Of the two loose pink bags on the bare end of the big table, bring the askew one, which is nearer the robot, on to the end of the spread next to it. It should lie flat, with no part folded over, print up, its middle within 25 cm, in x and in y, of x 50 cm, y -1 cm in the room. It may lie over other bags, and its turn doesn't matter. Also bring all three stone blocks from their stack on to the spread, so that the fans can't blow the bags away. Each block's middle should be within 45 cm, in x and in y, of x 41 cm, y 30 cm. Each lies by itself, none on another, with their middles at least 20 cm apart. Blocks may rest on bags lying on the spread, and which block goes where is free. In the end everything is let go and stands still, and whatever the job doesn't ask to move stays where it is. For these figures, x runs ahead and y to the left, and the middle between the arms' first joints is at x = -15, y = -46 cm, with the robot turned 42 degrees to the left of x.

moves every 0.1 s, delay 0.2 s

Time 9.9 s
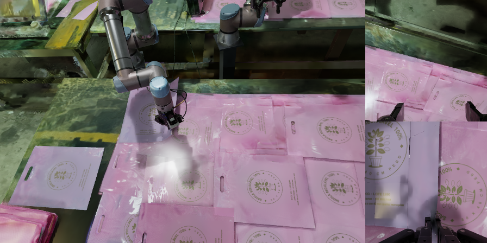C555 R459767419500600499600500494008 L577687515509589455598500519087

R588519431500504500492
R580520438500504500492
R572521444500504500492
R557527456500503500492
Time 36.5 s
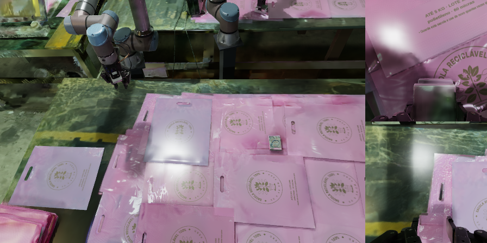C555 R400723457500600499599500488043 L609780678500600499553501585061

hold
L499490499
L499480499
L501461491
L504444484
L510445457500504500490
L515451433500509500490
L519467411500513500490
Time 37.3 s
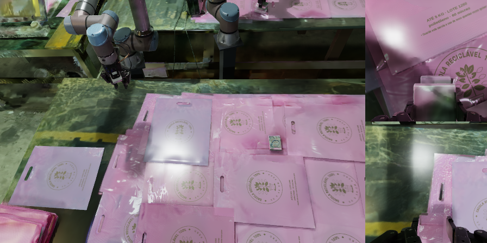C555 R400723457500600499599500488043 L610771675500600499553501585061

L522481396500515500490
L522492387500516500490
L522498383500516500490
L520501380500515500490
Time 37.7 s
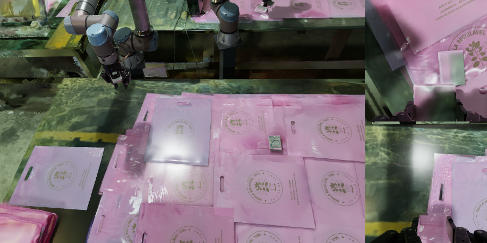C555 R400723457500600499599500488043 L615763654500600499562500579061

L519502379500514500490
L517503378500514500490
L515503378500513500490
L512503378500515500490
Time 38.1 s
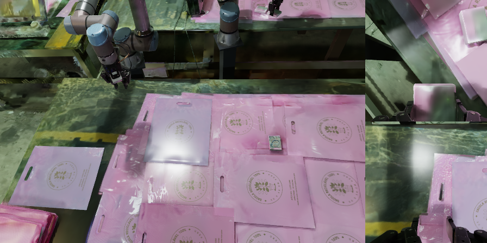C555 R400723457500600499599500488043 L621762625500600499571500571061

L510503377501518500490
L508503377501519501490
L508502376501519500490
L506503376500518500490
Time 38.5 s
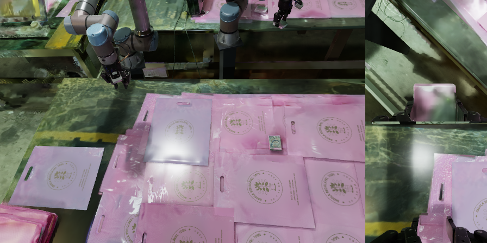C555 R400723457500600499599500488043 L624763596500600499580500561061

L505503376500517500490
L504503375500517500490
L504503375500517500490
L503503375500517500490
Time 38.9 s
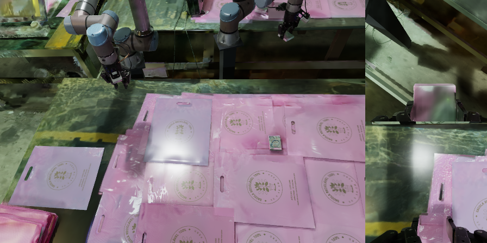C555 R400723457500600499599500488043 L626764566500600500588500548061

L503503375500516500490
L503503375500516500490
L503504375500516500490
L503504375500516500490
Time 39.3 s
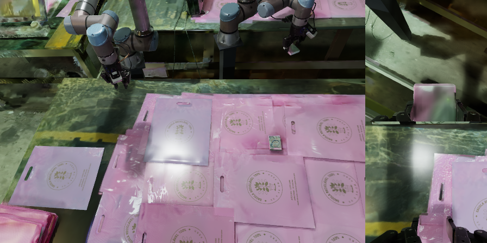C555 R400723457500600499599500488043 L627764537500600500594500535061

L504504375500516500490
L503504376500517500490
L503504376500517500490
L503504376500517500490
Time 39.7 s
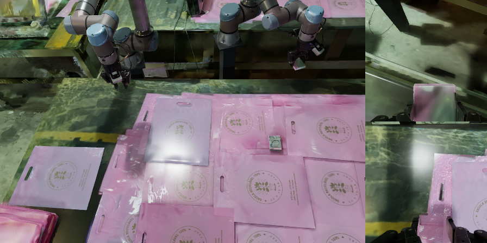C555 R400723457500600499599500488043 L628764507500600499597500523061

L504504376501517500490
L504504376501516500490
L504505377501516500490
L504508378500517500490
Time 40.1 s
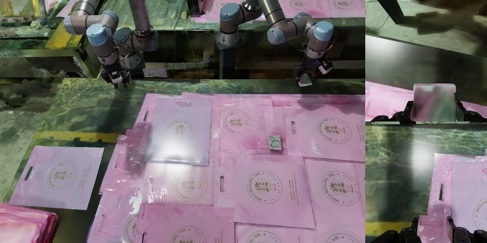C555 R400723457500600499599500488043 L629765477500600500600500509061

L503511380500518500490
L502529404500514500490
L501547427500510500490
L500556454500505501490
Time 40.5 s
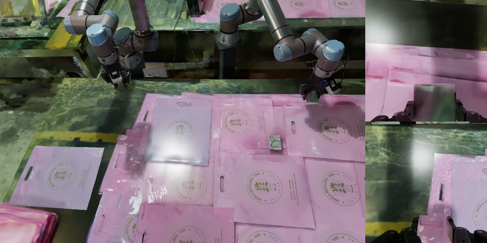C555 R400723457500600499599500488043 L630766448500600499600500495061

L499559474
L499551486
L499541493
L498528496
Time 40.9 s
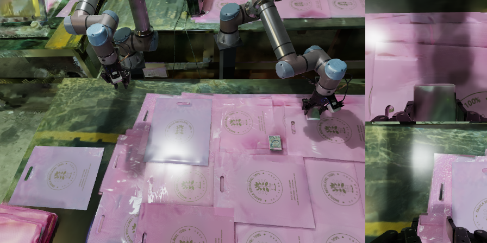C555 R400723457500600499599500488043 L631779437500600499600500491061

L498519499
L498512500
L498508500
L498505501
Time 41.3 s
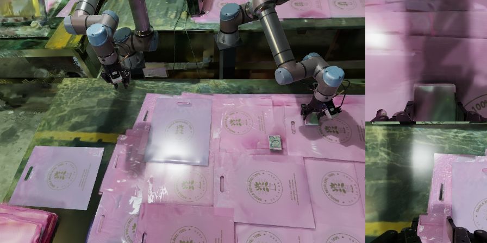C555 R400723457500600499599500488043 L631784436500600499600500491061

L498504501
L499502501
hold
hold
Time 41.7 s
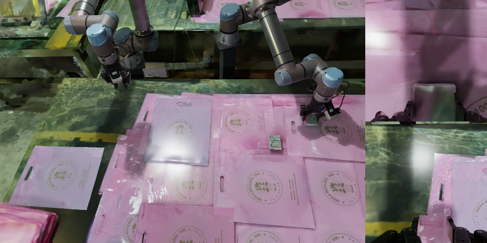C555 R400723457500600499599500488043 L630786436499600499600501490061

hold
hold
L500499500500500499523
L500499500500500499523
L500489500500500499523
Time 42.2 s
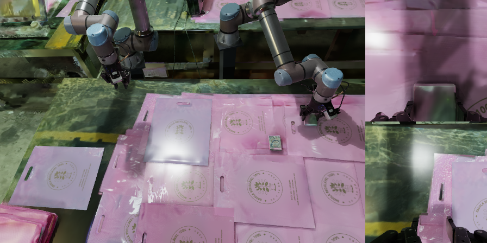C555 R400723457500600499599500488043 L630786436499600500600501490061

L500478499500500500523
L500456505500500500521
L500437509500500500506
L499434535500496500500
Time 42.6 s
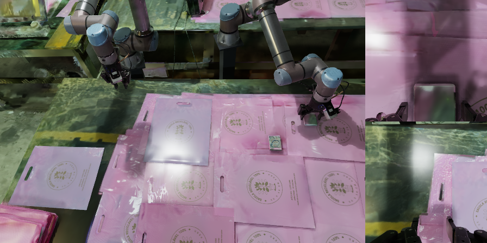C555 R400723457500600499599500488043 L630784437500600500600500490084

L498438560500492500500
L497455586500488500500
L496472604500486500500
L496484614500484500500
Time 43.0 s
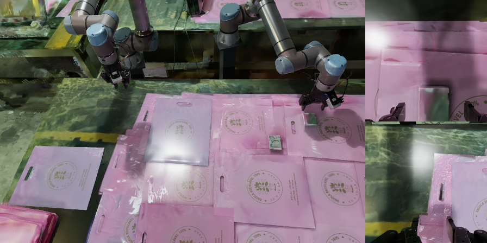C555 R400723457500600499599500488043 L630769446500600500600500494084

L495492620499484500500
L495496622499483500500
L494498623499483500500
L494499624500483500500
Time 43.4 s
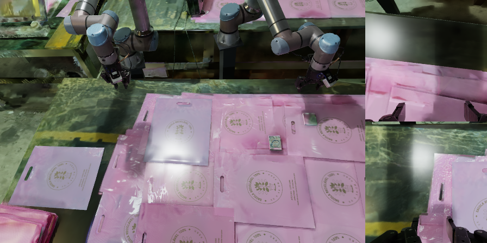C555 R400723457500600499599500488043 L629765473500600500600500507084

L494499624500483500500
L494499624500483500500
L494499623500484500500
L494499623500484500500
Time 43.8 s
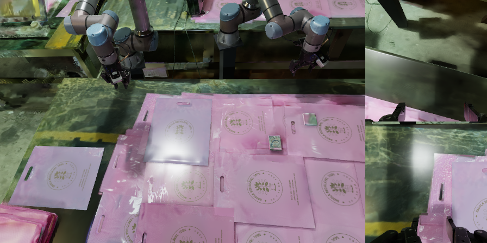C555 R400723457500600499599500488043 L628764503500600500598500521084

L494500623500484500500
L493500623500483500500
L493500623500483500500
L493500623499483500500
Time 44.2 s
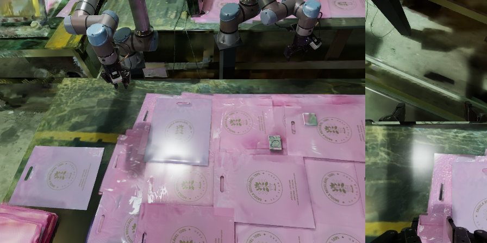C555 R400723457500600499599500488043 L627764532500600500594500534084

L493500623500483500500
L493500623500483500500
L492500623500483500500
L491500623500481500500
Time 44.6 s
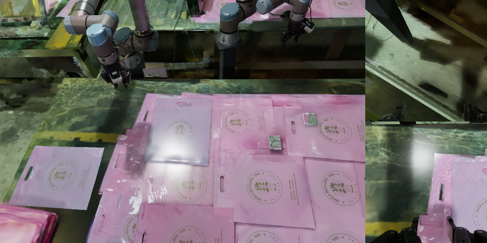C555 R400723457500600499599500488043 L626764562500600500588500547084

L490500623500480500500
L488500622500481500500
L486500622500483500500
L484499622500485500500
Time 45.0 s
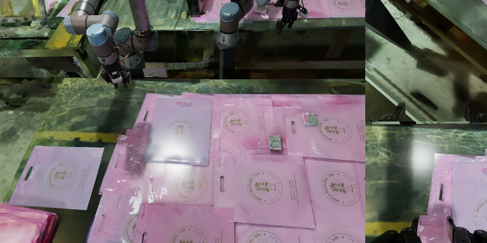C555 R400723457500600499599500488043 L624764592500600500580500560084

L483499622500486500500
L481499622500486500500
L480499622500485500500
L479499621500485500500
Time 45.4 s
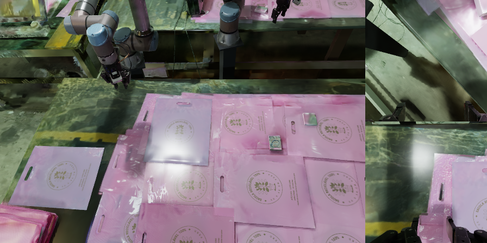C555 R400723457500600499599500488043 L621764621500600500572500570084

L479499621500484499500
L479499615500485499500
L480499610500485499500
L483508592500488500500
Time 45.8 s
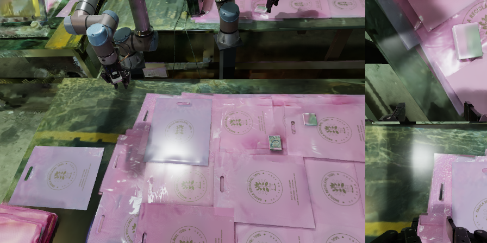C555 R400723457500600499599500488043 L617764650500600500562500578084

L486516576500490500500
L490522552500493500500
L494525533500496500500
L497519519
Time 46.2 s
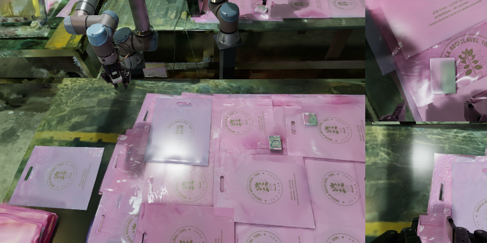C555 R400723457500600499599500488043 L613766671500600500554500584084

L498513510
L498508504
L499504502
L499502501
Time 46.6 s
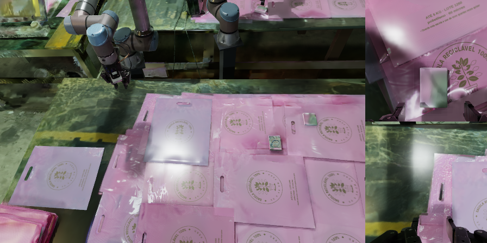C555 R400723457500600499599500488043 L612770675500600500553500585084

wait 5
L496510503500501500500
L492521506500503500500
L490532507500503500500
L490541507500503500500
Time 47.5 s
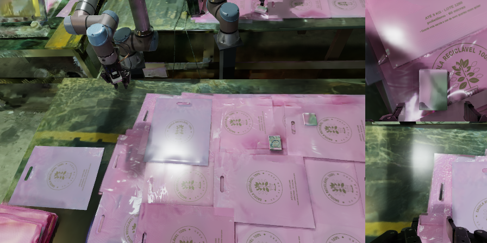C555 R400723457500600499599500488043 L612772676500600500553500585084

L492540505
L495538503
L497527502
L498518501
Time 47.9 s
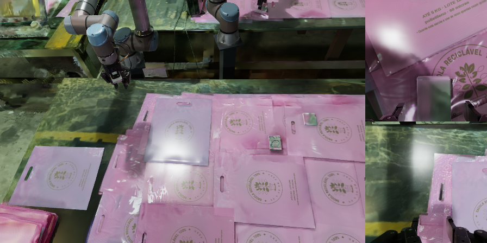C555 R400723457500600499599500488043 L610781678500600500555500584084

L499510500
L500505500
L500502500500500500460
L500501500500500500460
